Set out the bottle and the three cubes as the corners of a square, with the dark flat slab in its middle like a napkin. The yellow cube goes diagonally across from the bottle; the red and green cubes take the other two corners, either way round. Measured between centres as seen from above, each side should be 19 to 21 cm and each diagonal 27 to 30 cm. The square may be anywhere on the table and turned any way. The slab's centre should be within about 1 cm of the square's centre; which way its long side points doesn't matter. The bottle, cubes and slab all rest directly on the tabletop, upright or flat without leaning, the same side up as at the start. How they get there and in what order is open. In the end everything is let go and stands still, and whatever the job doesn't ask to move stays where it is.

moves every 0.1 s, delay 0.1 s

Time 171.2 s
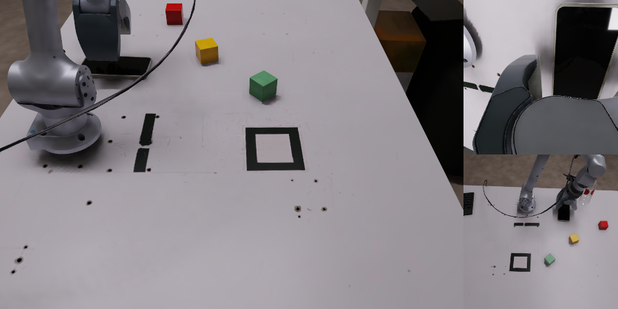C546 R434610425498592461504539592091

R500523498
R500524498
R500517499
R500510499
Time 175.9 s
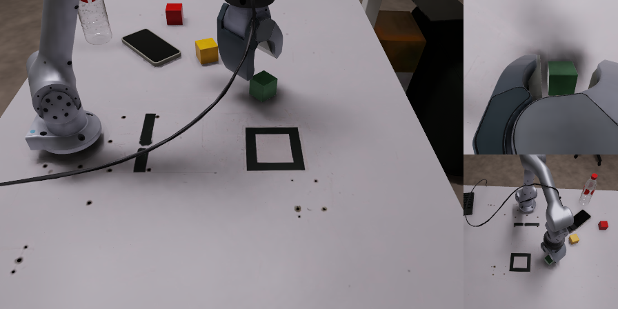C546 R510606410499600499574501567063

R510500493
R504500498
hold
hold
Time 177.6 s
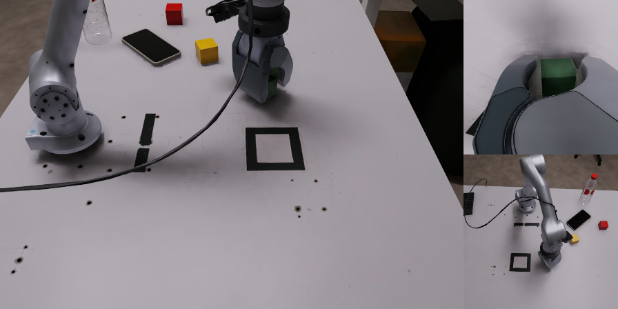C546 R514617410500600500575500566048

hold
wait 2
R500495500
R499490500
R485482502
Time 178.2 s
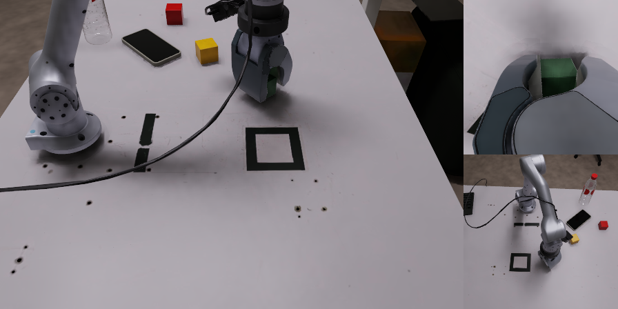C546 R513615410500600500575500566048

R471477505
R451479508
R438483510
R431490510500498501490
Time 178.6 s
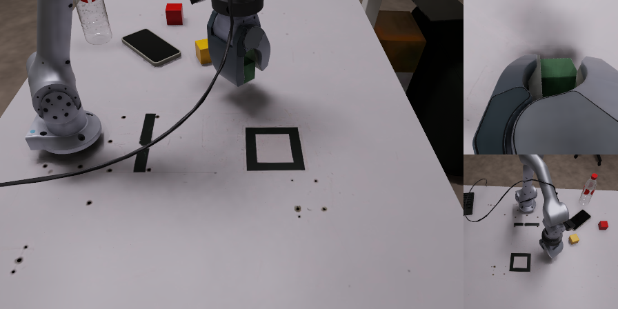C546 R495607412500600500576500565048

R432495511
R431499511
R430501511
R430505511500497500490
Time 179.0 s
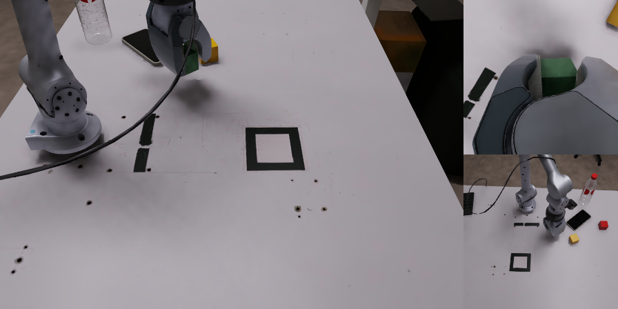C546 R471606415500600500576500565048

R431508511500496500490
R440514509500496500490
R448519508500496500490
R467519504500497500490
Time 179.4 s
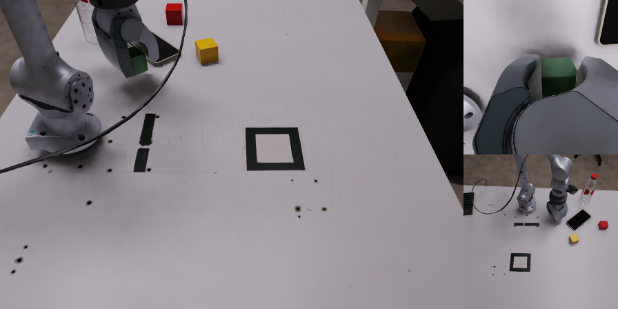C546 R443612420500600501576500565048

R483517500499496500490
R494512499
R498509499
R500504500
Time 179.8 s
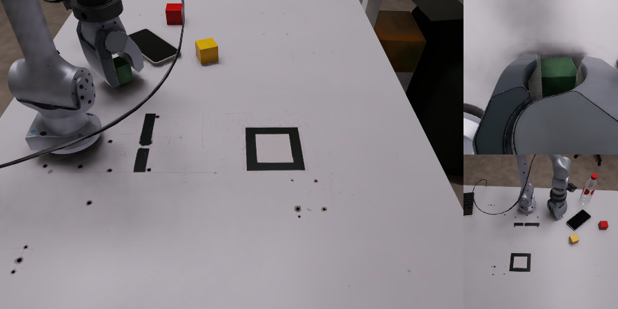C546 R439617420500600500574500567048

hold
hold
hold
R499500499500500500516
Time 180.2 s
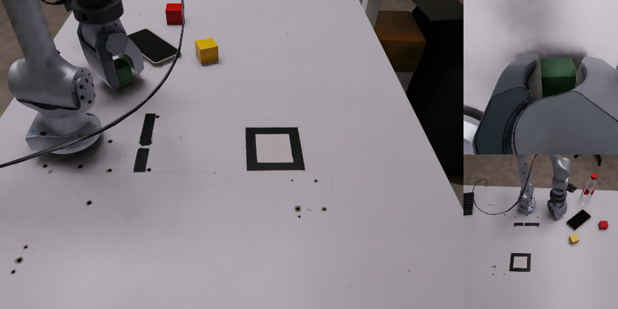C546 R439617420500600500574500567048

R498500498500500500516
R497496497500500500513
R498492497
R497480498
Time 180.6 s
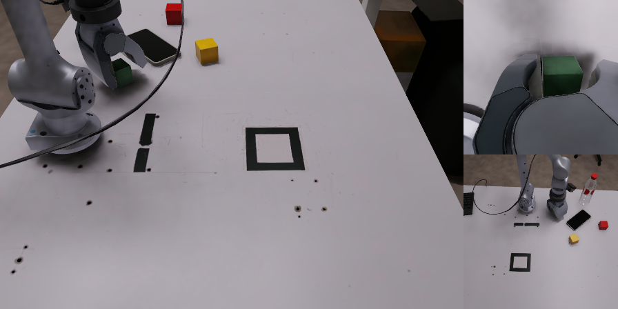C546 R438616419500600499574501567062

R496470498
R499461502
R502457505
R504467506
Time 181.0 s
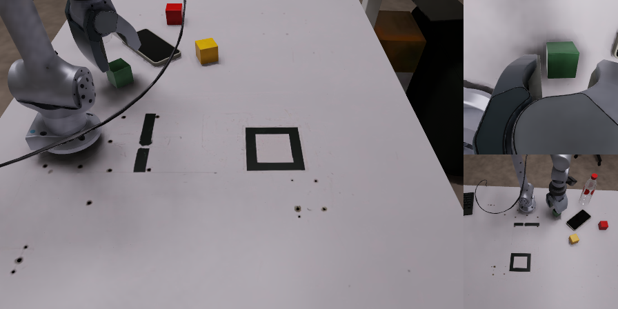C546 R437601418500600499574501567062

R504479505
R502491502
R501497502
hold
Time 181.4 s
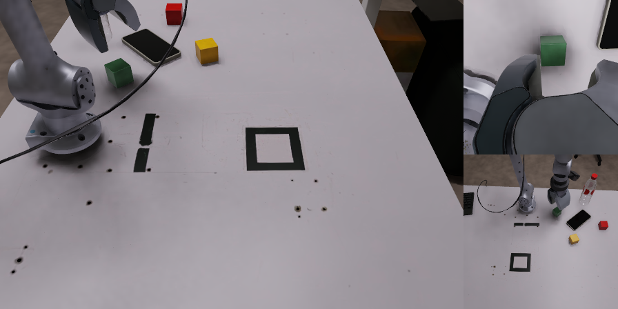C546 R438596419500600500574500567062

hold
hold
hold
hold
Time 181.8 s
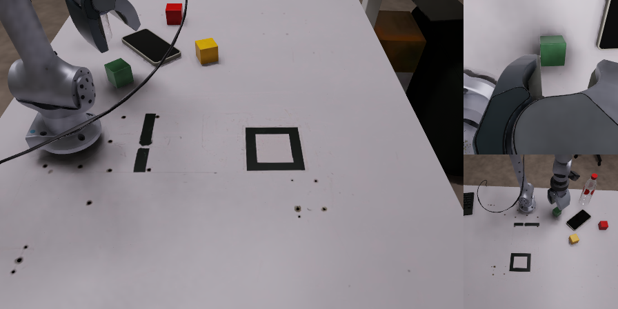C546 R438596419500600500574500567062

hold
hold
hold
hold
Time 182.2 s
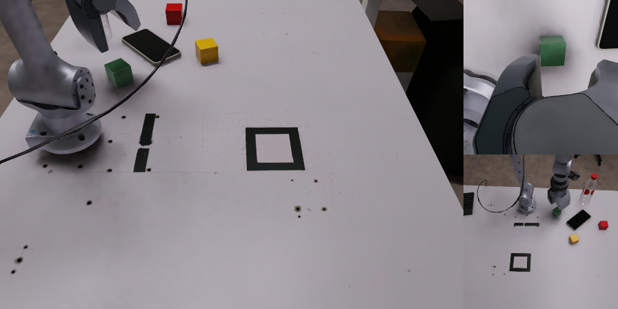C546 R438596419500600500574500567062

hold
hold
hold
hold
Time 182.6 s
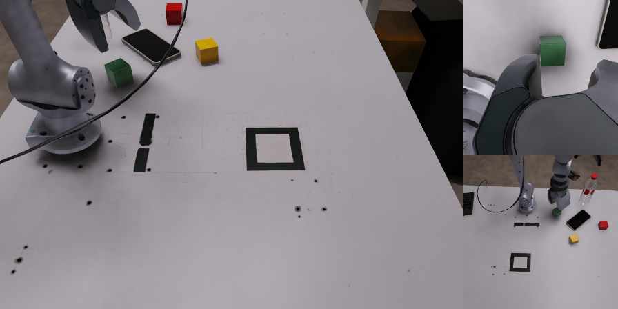C546 R438596419500600500574500567062

done
